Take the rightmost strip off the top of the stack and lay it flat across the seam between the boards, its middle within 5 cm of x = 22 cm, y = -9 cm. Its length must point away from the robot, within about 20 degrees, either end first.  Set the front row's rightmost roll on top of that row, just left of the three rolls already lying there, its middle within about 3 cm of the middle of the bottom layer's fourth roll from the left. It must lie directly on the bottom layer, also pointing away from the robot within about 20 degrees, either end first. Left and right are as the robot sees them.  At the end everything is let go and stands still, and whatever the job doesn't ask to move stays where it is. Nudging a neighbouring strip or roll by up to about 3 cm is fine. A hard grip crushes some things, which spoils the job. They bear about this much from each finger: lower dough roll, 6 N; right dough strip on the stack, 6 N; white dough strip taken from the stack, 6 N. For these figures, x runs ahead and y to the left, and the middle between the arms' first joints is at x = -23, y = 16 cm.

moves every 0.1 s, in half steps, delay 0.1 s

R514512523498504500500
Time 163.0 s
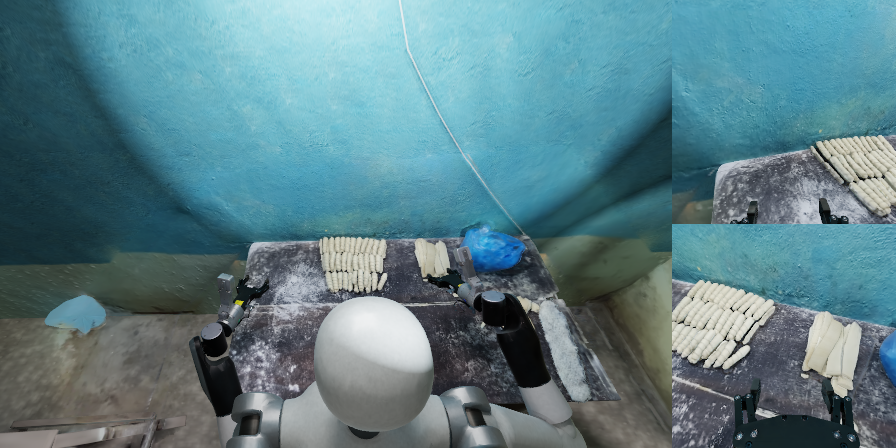C550 R586738388475556579595501530070e630727269 L424738384525528593597495476069e431761261

R528522549494508499500
R533522553494510497500e525446540
R533516555496510498473e525442540
R537524556494510495473
R537522561494512497482
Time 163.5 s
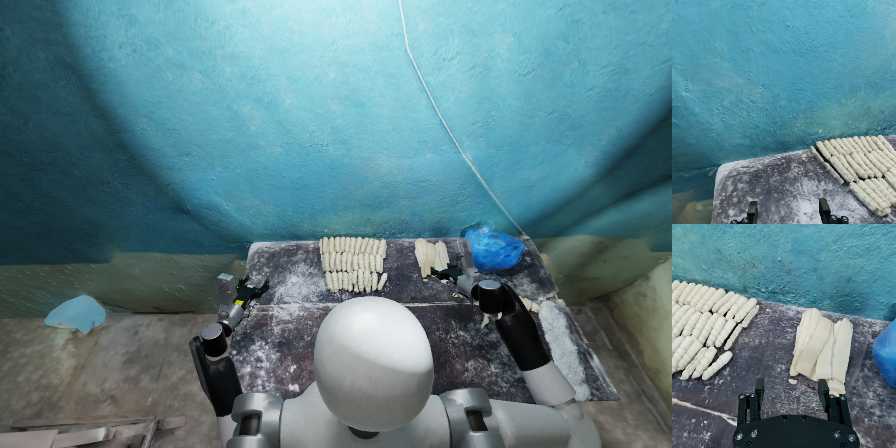C550 R594746401481561577597502522047e632721277 L424738384525528593597495476069e431761261

R522506542498508498500
R518504542498506500500e493500536
R530518551496508500500e488504547
R535520561496510500500
R516508542498506500500
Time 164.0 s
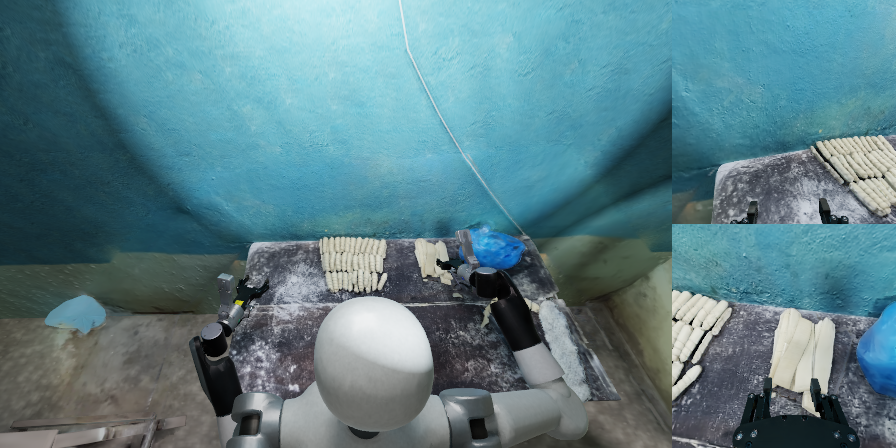C550 R602751413489565575599501514044e630721288 L424738384525528593597495476069e431761261

R514508541498506502500
R527520553494510499500
R529524559494510499500e477498558
R512508541e491488535
R519510540498506500500
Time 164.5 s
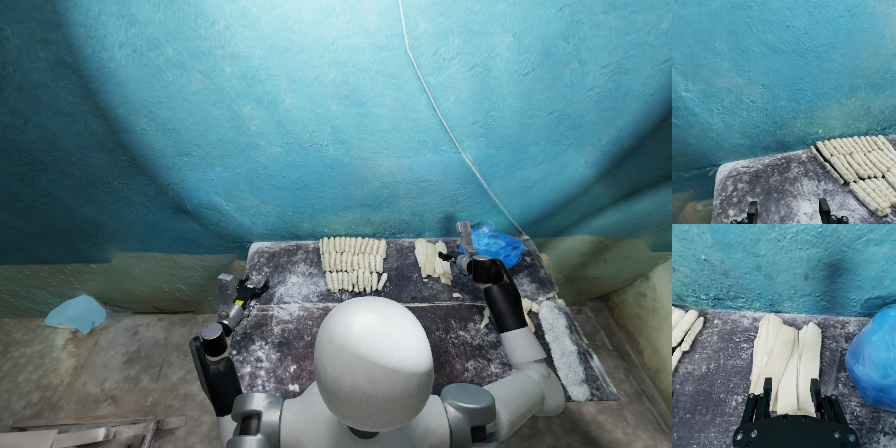C550 R607756424494568573600501507044e624724300 L424738384525528593597495476069e431761261

R526522550494510499500
R525528558494510501500
R510512541498506502500
R511518539496508500500
R514532545496508500500e470486547
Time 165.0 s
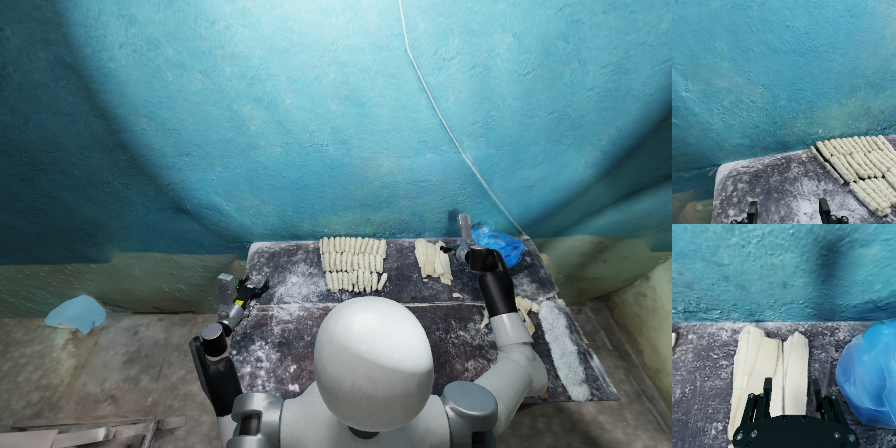C550 R614762435500571570600501499044e618723310 L424738384525528593597495476069e431761261

R508534545496508500500e468484547
R511524535496506500500
R503520530498504500500
R502518522
R496518518498502500500
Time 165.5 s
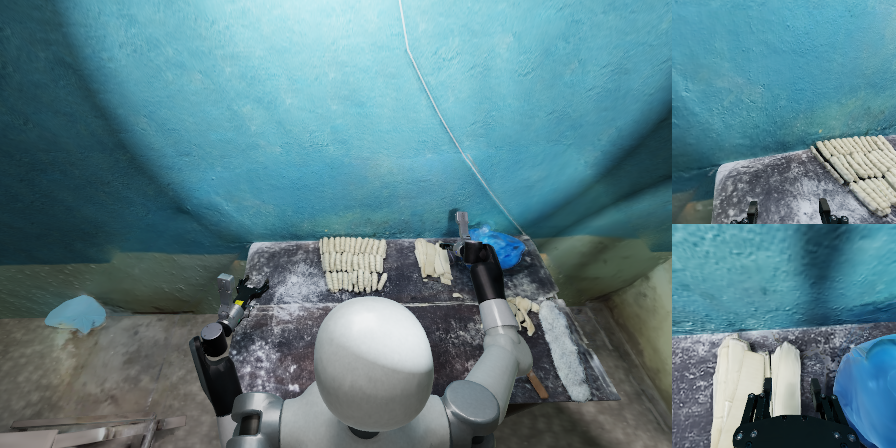C550 R616770443504573568600500494044e612721319 L424738384525528593597495476069e431761261

R499514514
R497510512
R499510510500502500500
R499510510
R497508510
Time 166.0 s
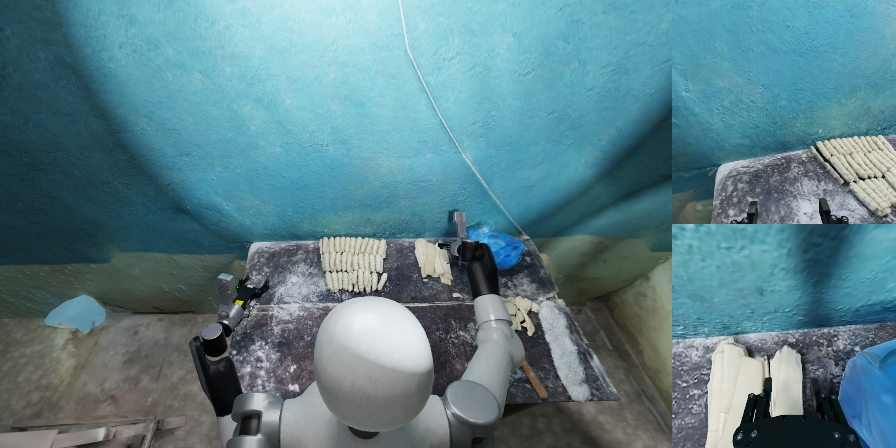C550 R617774446505574567600500492044e608720323 L424738384525528593597495476069e431761261

R499508510498502500500
R499504506
R496498504
hold
hold
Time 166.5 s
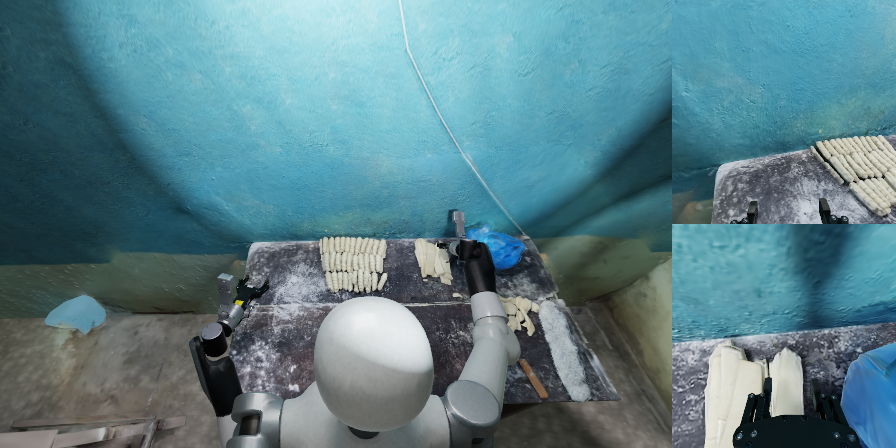C550 R617775447506574567600500491044e605719325 L424738384525528593597495476069e431761261

R503522516
R505546531
R498532520
R493514507
R500514502
R500520500
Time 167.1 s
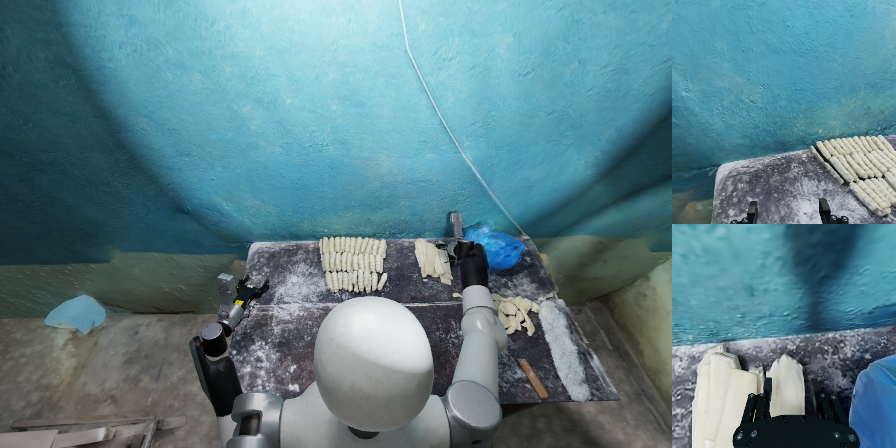C550 R618782451506574567600500491044e598717331 L424738384525528593597495476069e431761261

R498518500
R498510502500498500495
R498502502500498500495
R500502500500500500495
R500502498500500500495
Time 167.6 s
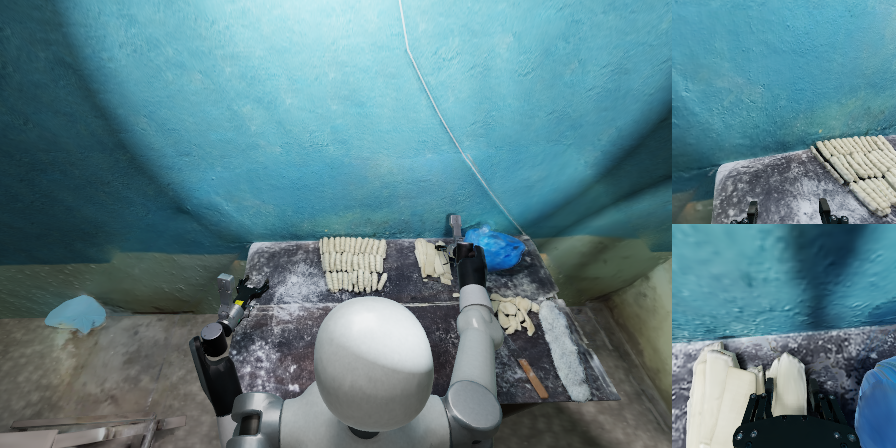C550 R617784451505574567600501492040e595717332 L424738384525528593597495476069e431761261

R500502498500500500495
R502502498500500500495
R504502498500502500495
R504500498500502500495
hold
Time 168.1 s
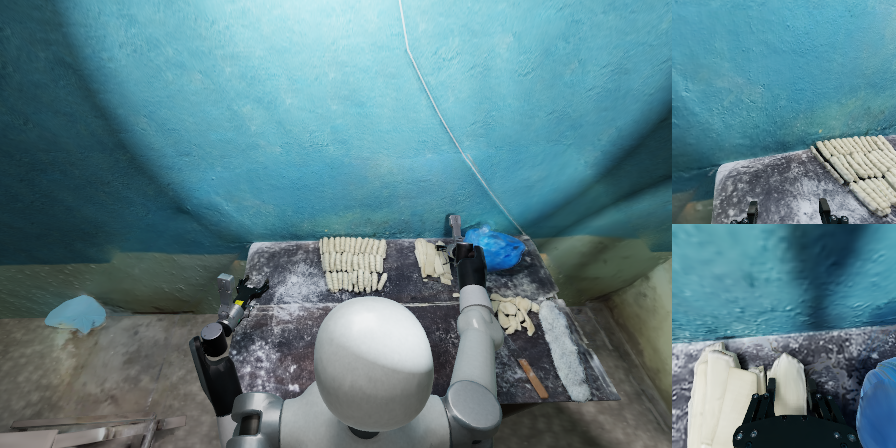C550 R617784451505574567600501492036e596717331 L424738384525528593597495476069e431761261

R502490498500500500508
R500478500
R500452502
R498432504
R500452504
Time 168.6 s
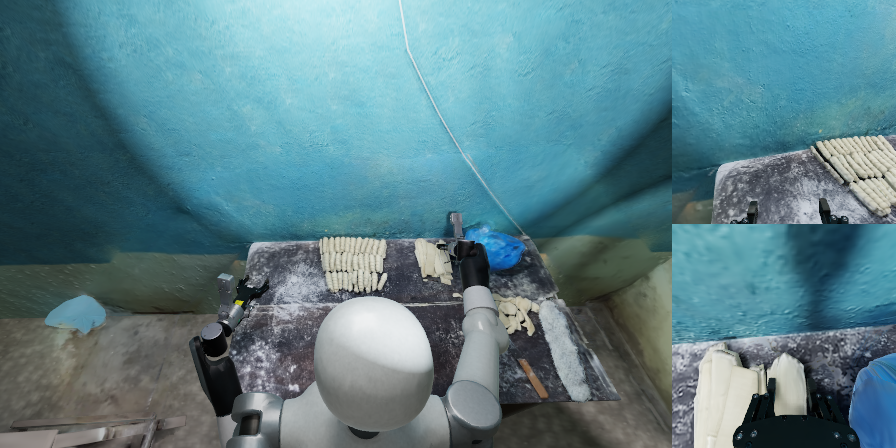C550 R617779450505575566600500492035e599717330 L424738384525528593597495476069e431761261

R499478506
R498494504
R498496504
R496494504
R494494503
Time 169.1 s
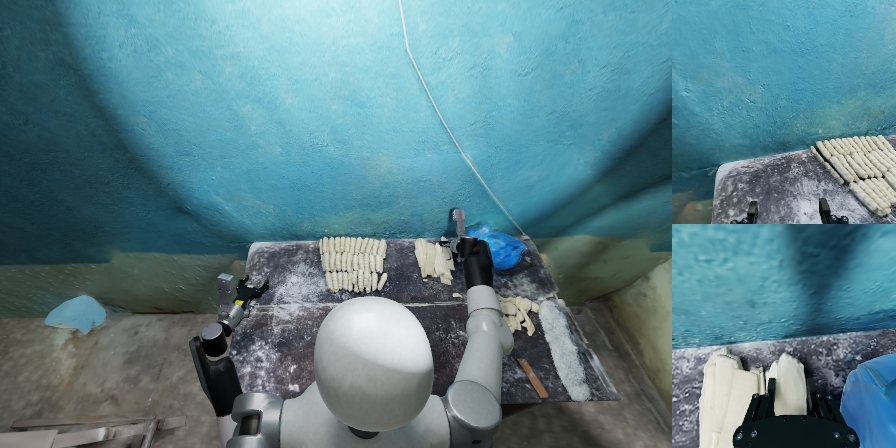C550 R618775451505574567600501491035e601716329 L424738384525528593597495476069e431761261

R494496503
hold
hold
R480498478500498500500
R460498456
R466508453498496498500
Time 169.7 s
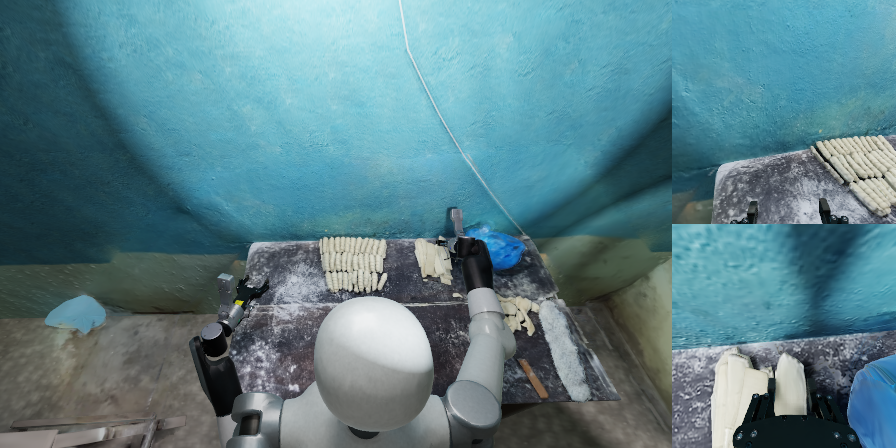C550 R612773447504574567600501492035e605720324 L424738384525528593597495476069e431761261

R466510451
R459504446500496500500
R455506442
R475508462
R473508463498496500500
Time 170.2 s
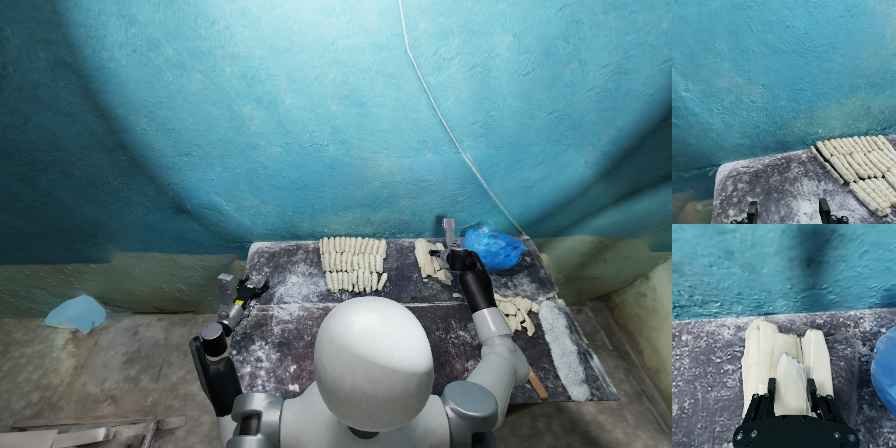C550 R602774436503574567600501495035e612728313 L424738384525528593597495476069e431761261

R464502451500496500500
R455504444500494500500
R473508461e520500476
R473506463e520496478
R468500453500498496500
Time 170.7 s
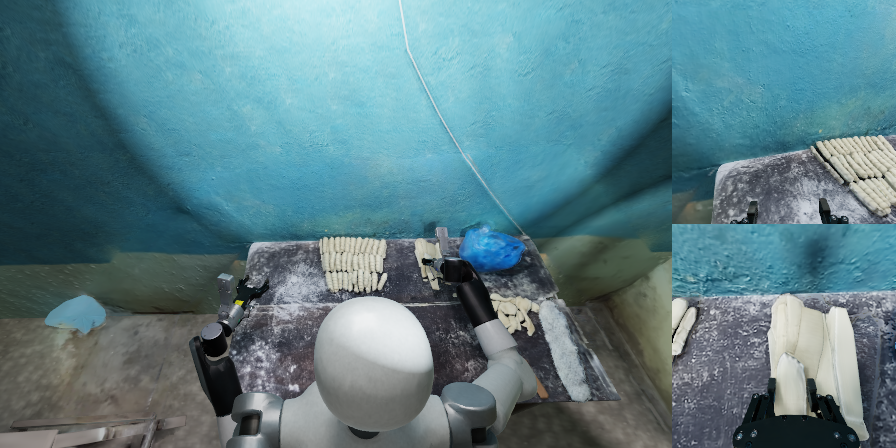C550 R594775426500574567600502498035e616732306 L424738384525528593597495476069e431761261

R451502443
R473504463
R471504465498496500500
R464500455
R453502444500494500500e517500471
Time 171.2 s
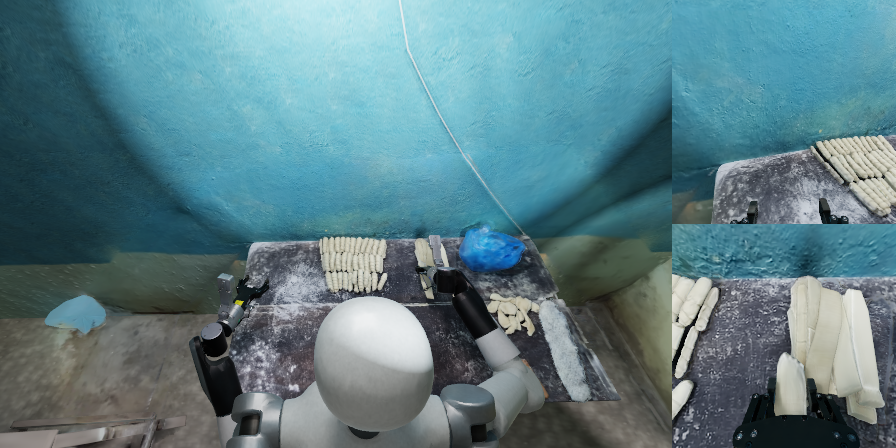C550 R583774415500574567600500500035e618733300 L424738384525528593597495476069e431761261

R471504463e516492481
R475506464
R462506452500498498500
R449508443498494500500
R471506463
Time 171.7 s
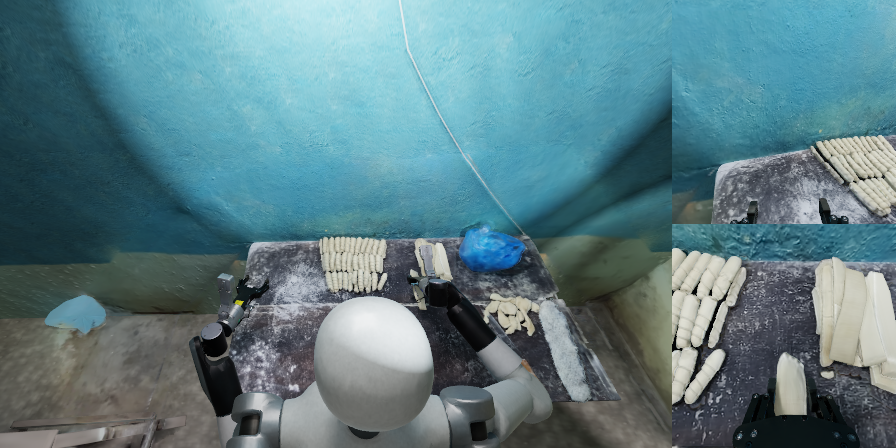C550 R573775403498574567600500503035e620734295 L424738384525528593597495476069e431761261

R475518470
R473530465500498500500
R465538461
R475528470
R485528483
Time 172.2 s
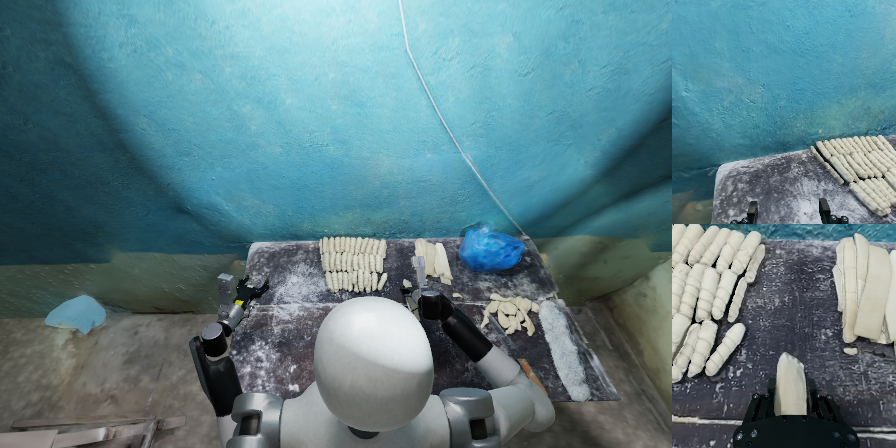C550 R567780396496574567600501505035e620737291 L424738384525528593597495476069e431761261

R495528491
R495528493
R496524496
R496520498
R498518498
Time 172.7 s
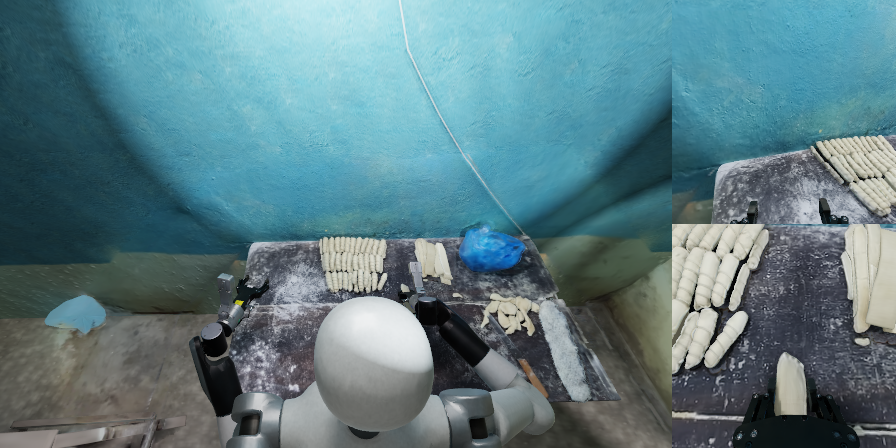C550 R566785395497574567600500505035e620738290 L424738384525528593597495476069e431761261

R498518498
R498518496
R498516496
R498510498
R498506498
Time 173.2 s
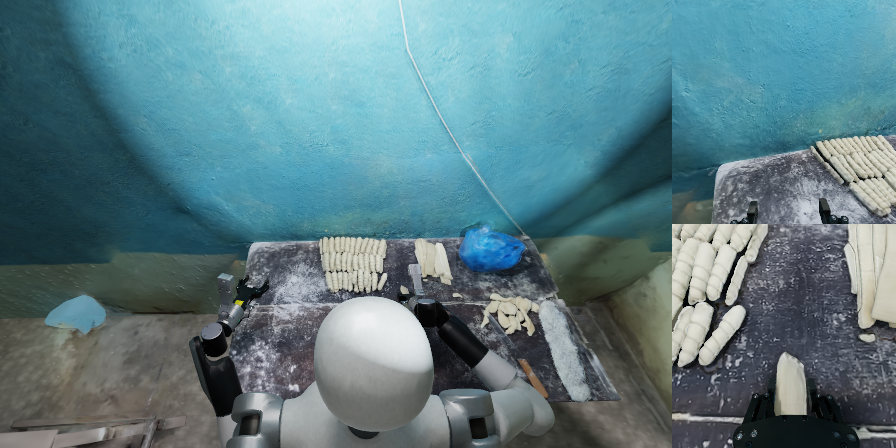C550 R566789395497574567600500505035e619738289 L424738384525528593597495476069e431761261

R498502498
R498502498
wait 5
R498500500500498500514
R498500500500498500511
R502500500500500498507
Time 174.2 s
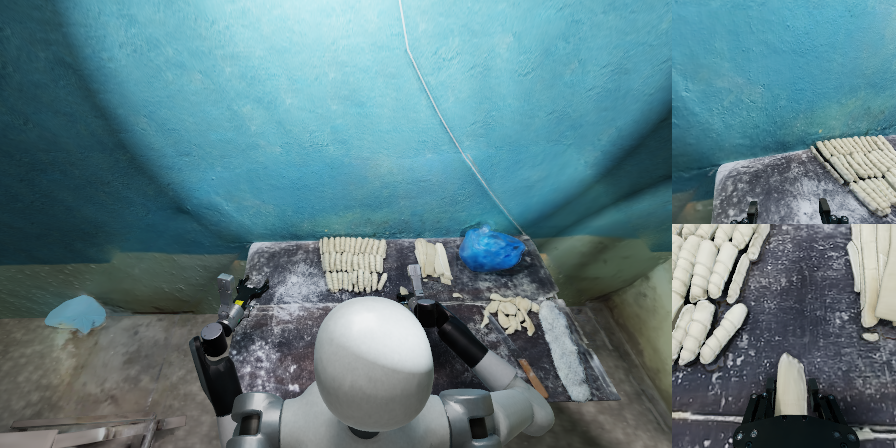C550 R565789394496575567600501506046e619739289 L424738384525528593597495476069e431761261

hold
hold
hold
R498470502496506502500
R498442502492512501500
R474432518490520505489
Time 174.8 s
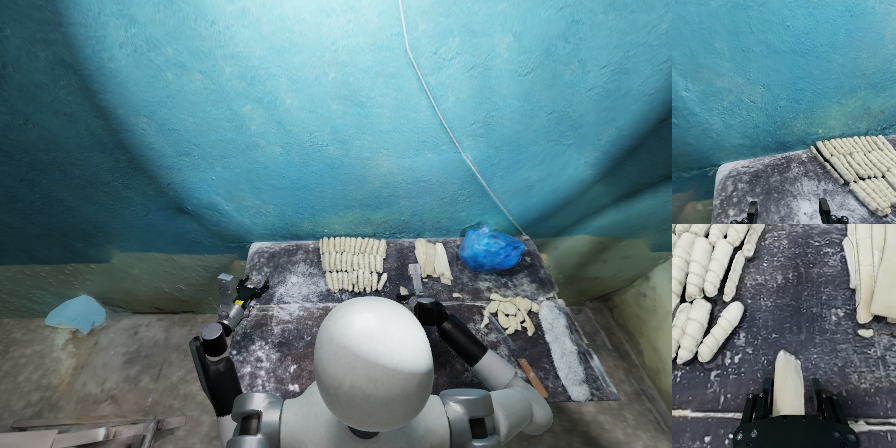C550 R566785394500577563600500501046e617737294 L424738384525528593597495476069e431761261

R456444526485526507489
R435468536483526507493
R430486542481526506500
R483486537490520495500e511370605
R492478541495522493500e486390587
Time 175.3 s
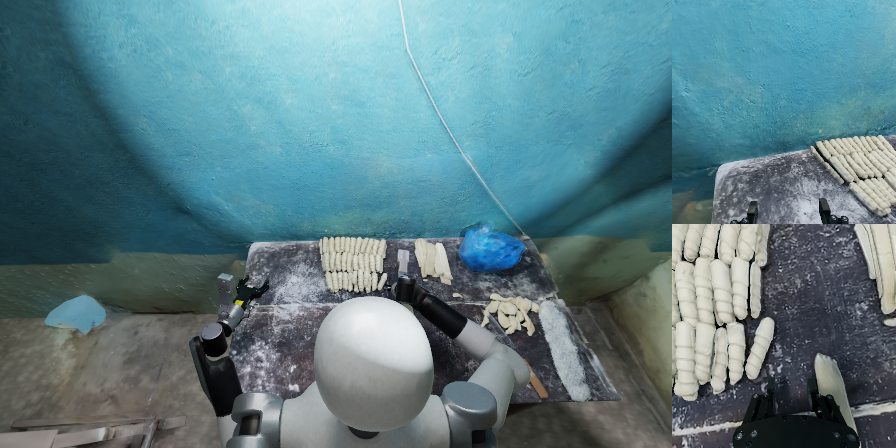C550 R553780397505586550598505482036e610730313 L424738384525528593597495476069e431761261

R477488534490520497500
R465486533492514499500
R476490522496508500500
R482496517496508500500
R481500512494510501500
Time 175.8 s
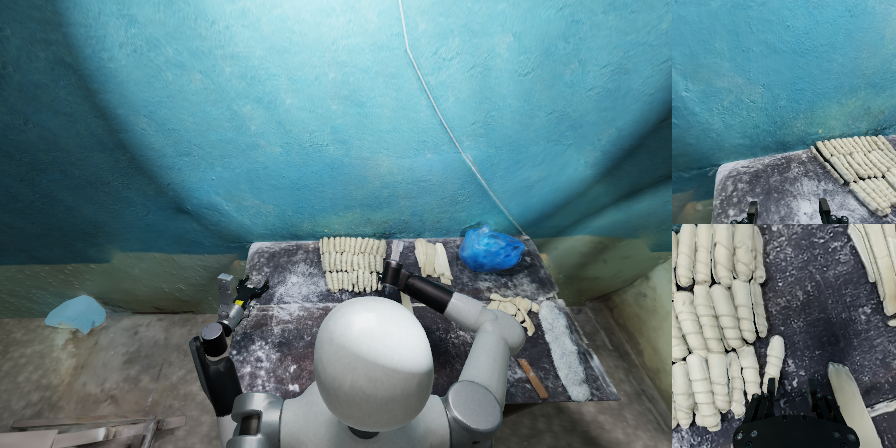C550 R548779404513590541594502467036e603713329 L424738384525528593597495476069e431761261

R481496512496508502500
R485498511496506500500
R487500509496506500500
R485498509496506500500
R487500507496506500500
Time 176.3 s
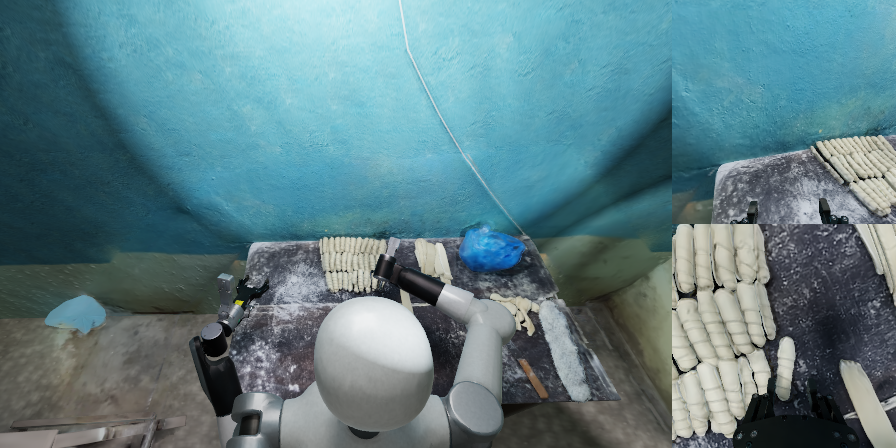C550 R544779406514592536592501461036e597709333 L424738384525528593597495476069e431761261

R487498509496506500500
R491500505
R496498504
hold
hold
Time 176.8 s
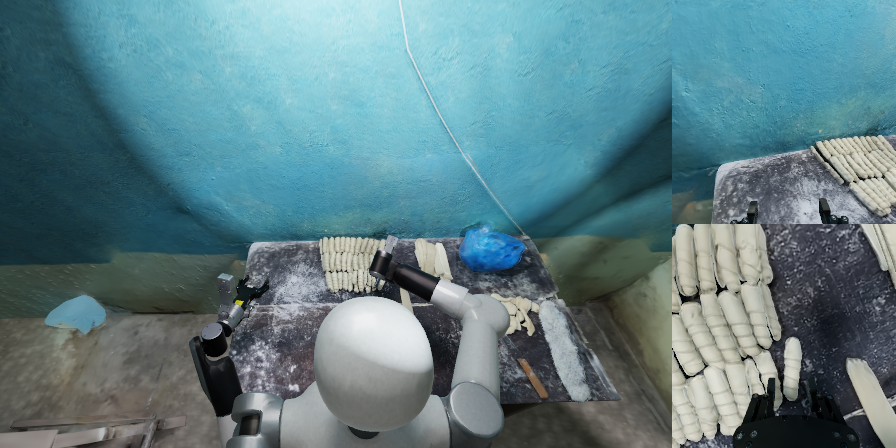C550 R542779407515593534591500459036e593708335 L424738384525528593597495476069e431761261

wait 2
R514520505500502500500
R525542510
R522542506
R512530499e501530492
R506520499e501530492
R505520492
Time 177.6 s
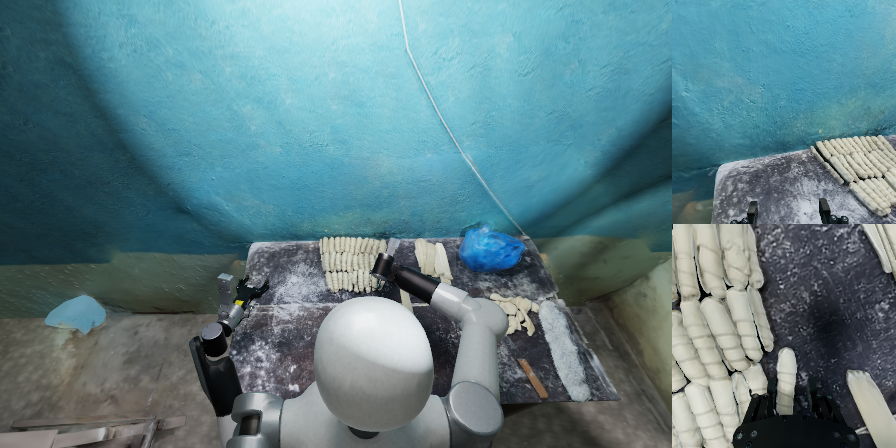C550 R545786409516593534591500458036e594711334 L424738384525528593597495476069e431761261

R507516495
R506516497
R506512499500502500495
R504504500500502500495
R502502500500500500495
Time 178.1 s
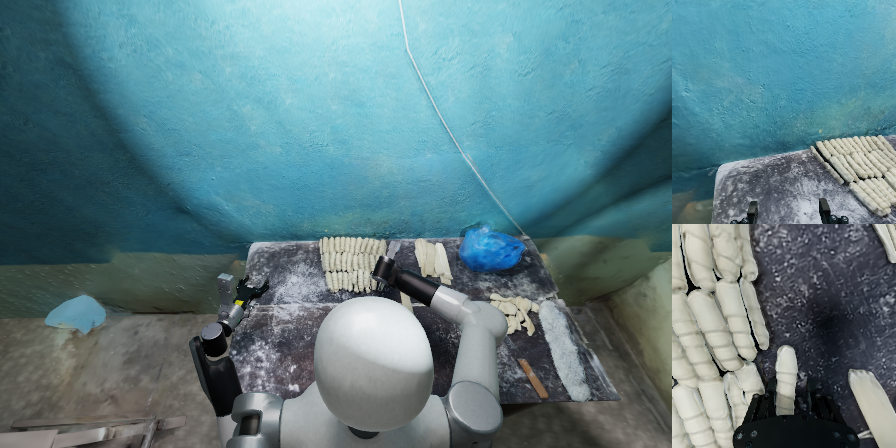C550 R546789408516593534590500457033e594714334 L424738384525528593597495476069e431761261

R502502500500500500495
R502502500500500500495
R502502500500500500495
R500500500500500500495
R500500500500500500495
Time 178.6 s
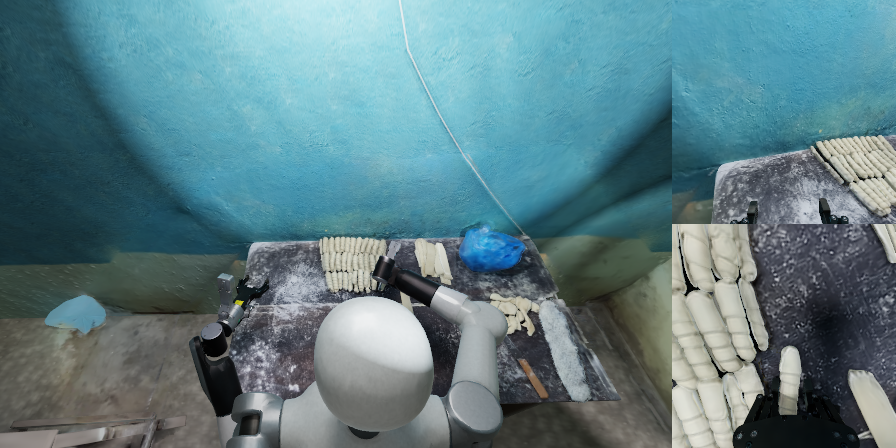C550 R546789408516593534590500457026e594714334 L424738384525528593597495476069e431761261

R502500500500500500495
R500500500500500500495
R500500500500500500495
R500500500500500500495
R500500500500500500495
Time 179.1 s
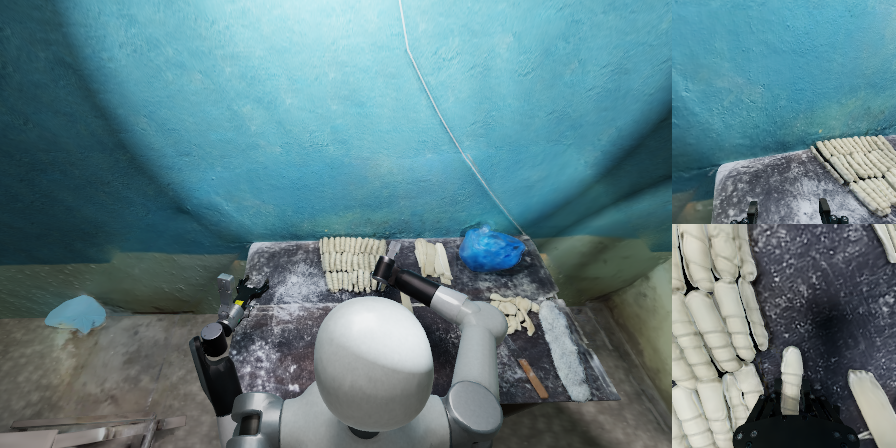C550 R546789408516593534590500457022e594713333 L424738384525528593597495476069e431761261

R500488498500500500508
R498476496
R498452500e508484501
R498434502e509458507
R500454504
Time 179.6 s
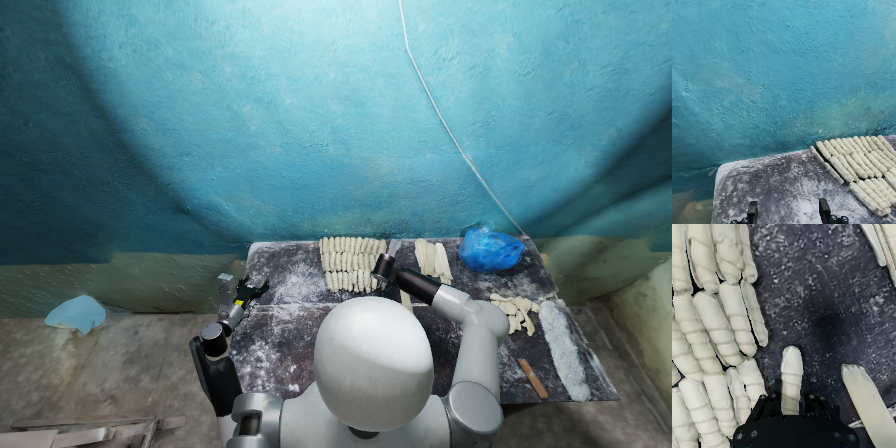C550 R545782407515593533590500457022e595711334 L424738384525528593597495476069e431761261

R503478506
hold
hold
hold
R472490502500492500500
R444480503500482500500
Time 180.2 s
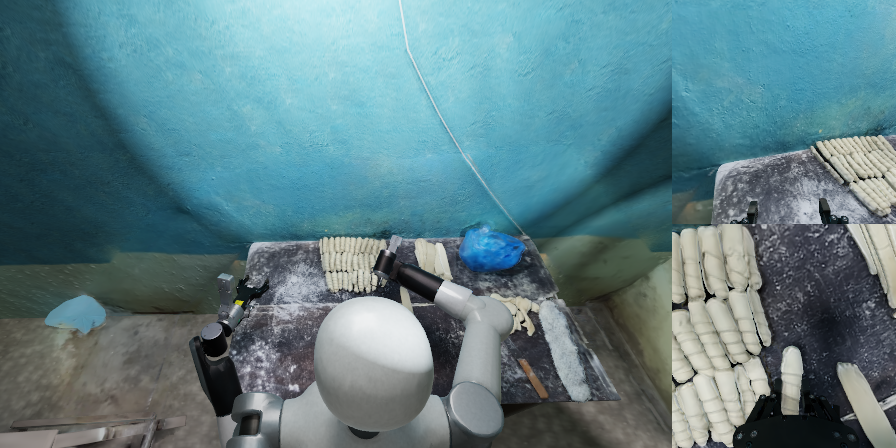C550 R545779408515593534591500459022e594707335 L424738384525528593597495476069e431761261

R442480503500484500500
R442488503500484502500
R431494504500480500500
R423496503502480500500
R421498503502478500500e453520510
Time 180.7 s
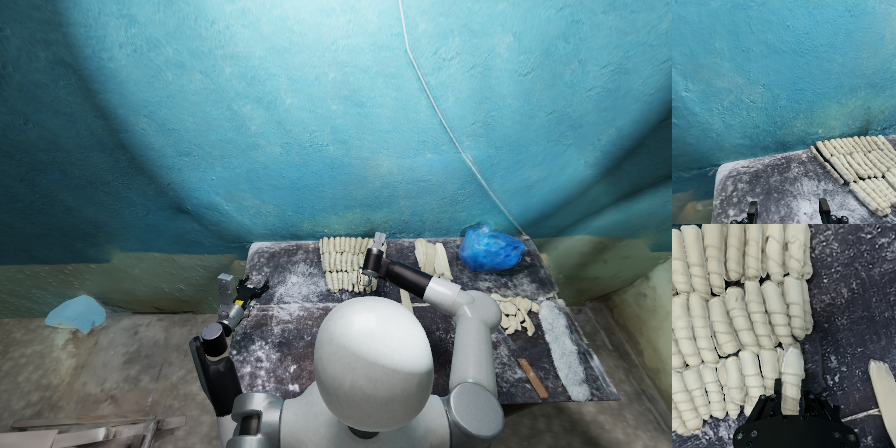C550 R530776408510593536596500473022e587706338 L424738384525528593597495476069e431761261

R424500501500478500500e451524508
R420504497498480502500
R426506499500480502500
R434508502500482502500
R446510501500484500500
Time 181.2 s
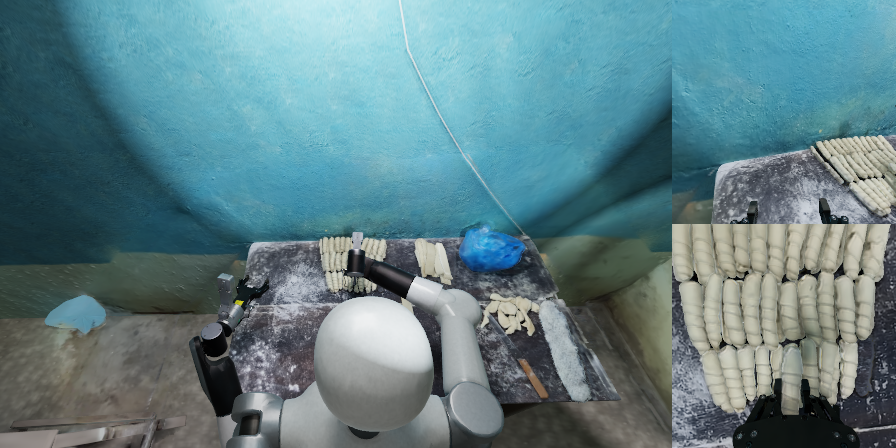C550 R511777409502593537600501493022e575710340 L424738384525528593597495476069e431761261

R456506500500488500500e466516499
R474514500500494500500e476522498
R484526497
R490524497
R492518497
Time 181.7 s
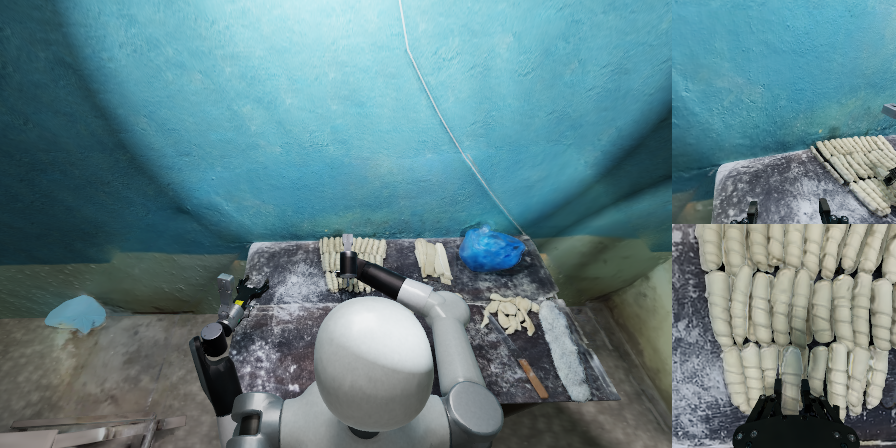C550 R505780410500593538600501498022e570712340 L424738384525528593597495476069e431761261

R492516497
R494514497
R494514497
R496516500
R496514500
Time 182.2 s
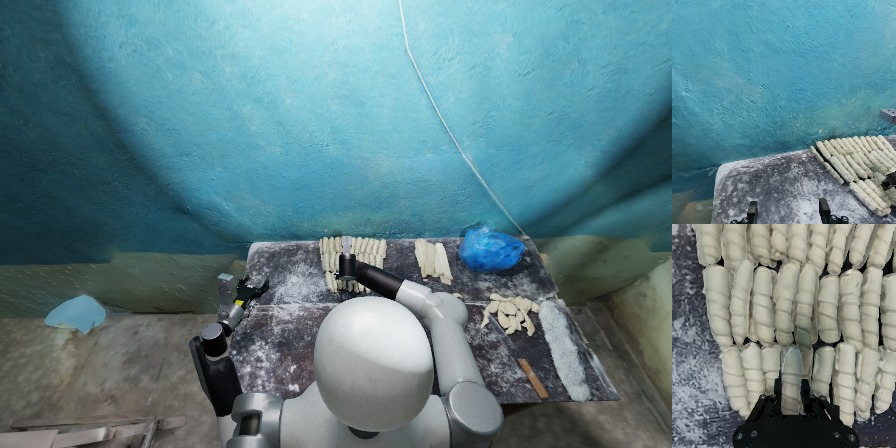C550 R504783409500593538600501498022e569713339 L424738384525528593597495476069e431761261

R496506498
R496502498
hold
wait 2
R498500500500498500514
R498500500500498500510
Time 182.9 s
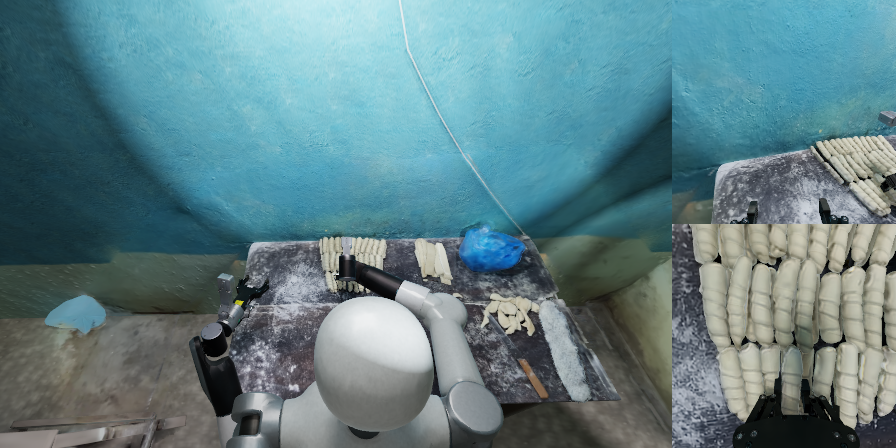C550 R504785409500593537600501498025e569714339 L424738384525528593597495476069e431761261

R498500500500498500506
hold
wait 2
R500468496502500500500
R499436492506500501500
R501416470514502501500
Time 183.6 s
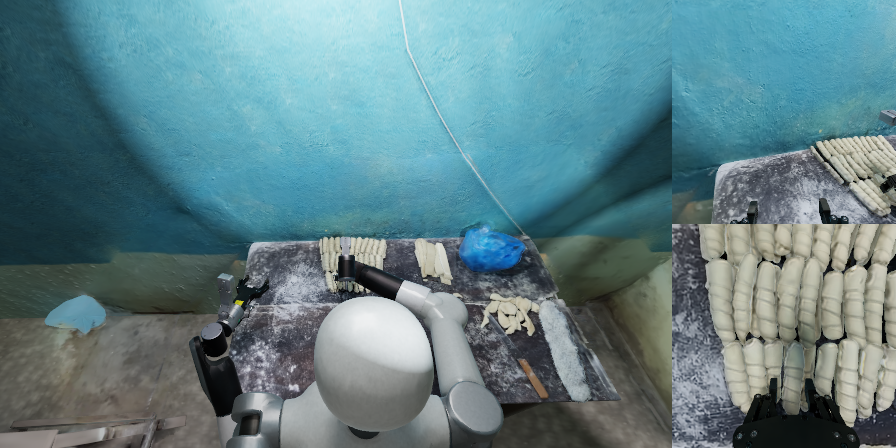C550 R503779408500592539600500499032e570712340 L424738384525528593597495476069e431761261

R503416442520502500500
R502452460512498499500
R510480497506498497500
R508498503
R506500501
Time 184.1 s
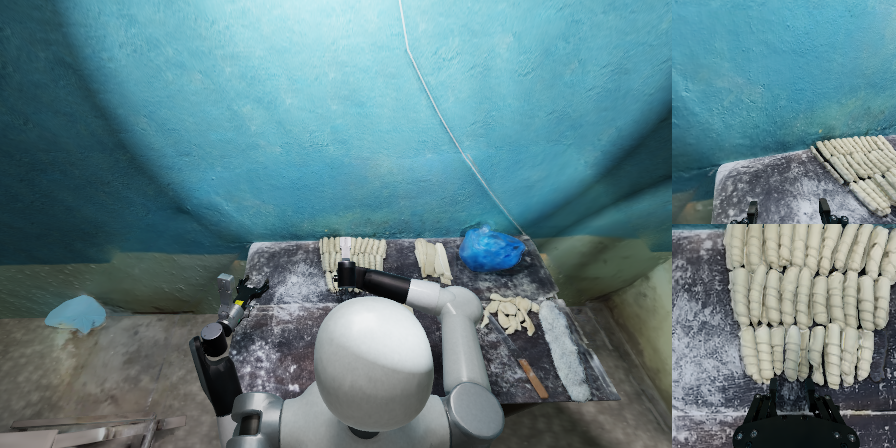C550 R503768401500588547600500499032e577706340 L424738384525528593597495476069e431761261

R506500503
R506500503
R504500500
hold
hold
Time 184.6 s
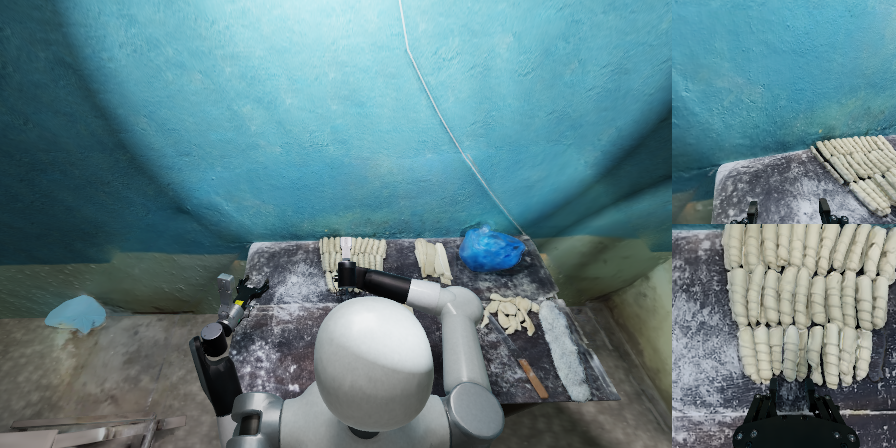C550 R504768401501588547600500499032e577706340 L424738384525528593597495476069e431761261

hold
hold
hold
hold
hold
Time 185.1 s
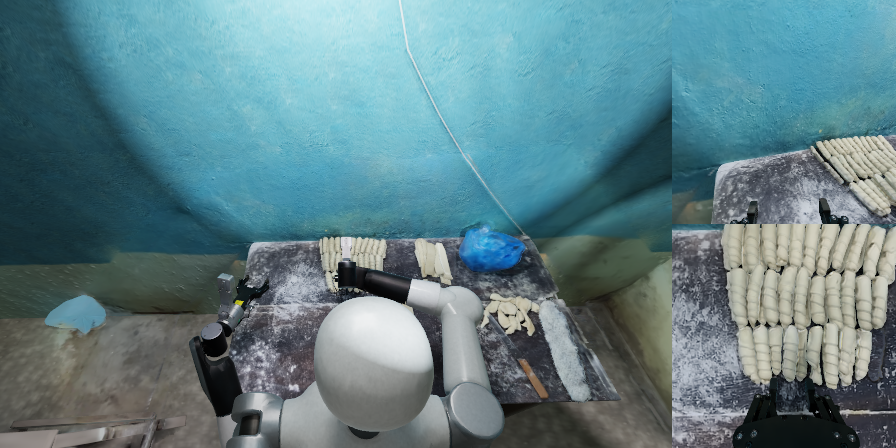C550 R504768401501588547600500499032e577706340 L424738384525528593597495476069e431761261

hold
hold
hold
hold
hold
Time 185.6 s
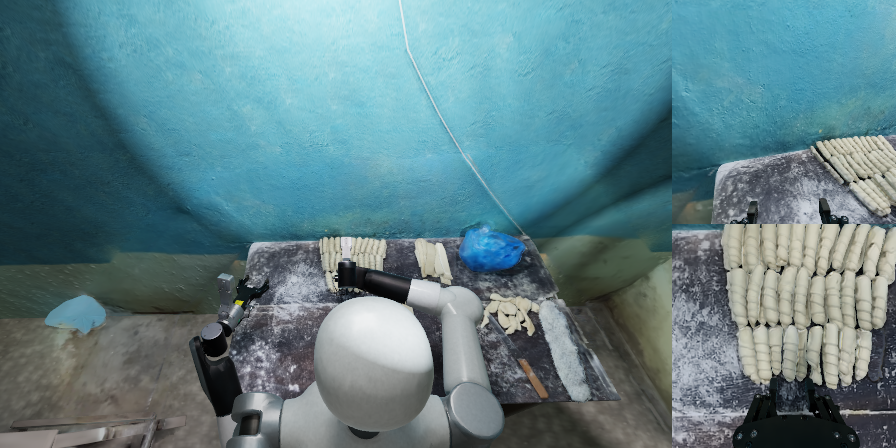C550 R504768401501588547600500499032e577706340 L424738384525528593597495476069e431761261

hold
hold
